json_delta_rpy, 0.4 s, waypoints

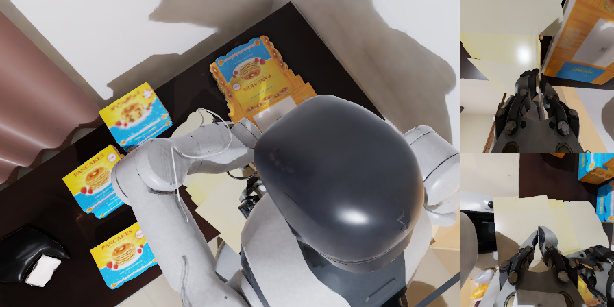R 166 50 118, 17 64 -75, 97 4 26, 0. L 265 -16 100, -2 -5 -100, 17 -98 5, 1. Camera 110 139 1423, 14 -10 -99, -57 -82 0

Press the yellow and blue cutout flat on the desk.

{"right": {"position": {"x": 4.3, "y": 21.6, "z": -47.6}, "rotation": {"roll": -11.5, "pitch": -1.3, "yaw": 7.5}}, "left": {"position": {"x": 0.1, "y": 0.1, "z": 0.1}, "rotation": {"roll": 0.0, "pitch": 0.1, "yaw": -0.1}, "grip": 0.00}}
